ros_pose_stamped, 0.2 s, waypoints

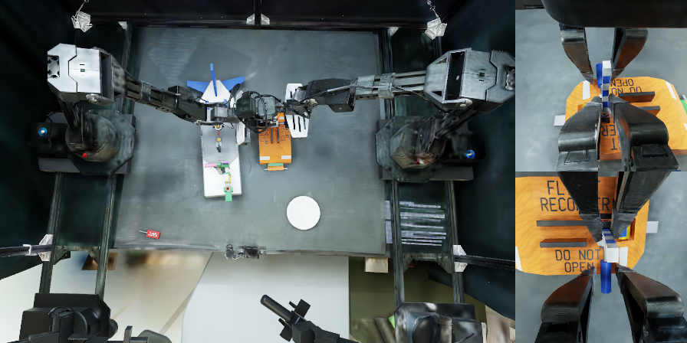R 70 -99 60, 1 21 -98, 100 9 2, 20. L 65 -49 69, 5 -92 -40, -100 -6 0, 6. Camera -248 -16 963, 18 0 -98, 3 -100 0
right_pose: {position: {x: 0.0695, y: -0.0988, z: 0.0605}, orientation: {x: -0.671, y: -0.734, z: -0.081, w: 0.071}}
right_gripper: {position: 0.0195}
left_pose: {position: {x: 0.0653, y: -0.0492, z: 0.0686}, orientation: {x: 0.608, y: -0.573, z: 0.400, w: 0.377}}
left_gripper: {position: 0.0056}

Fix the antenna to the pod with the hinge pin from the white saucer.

right_pose: {position: {x: 0.0692, y: -0.0985, z: 0.0625}, orientation: {x: -0.671, y: -0.733, z: -0.082, w: 0.069}}
right_gripper: {position: 0.0250}
left_pose: {position: {x: 0.0654, y: -0.0492, z: 0.0686}, orientation: {x: 0.608, y: -0.573, z: 0.400, w: 0.376}}
left_gripper: {position: 0.0000}
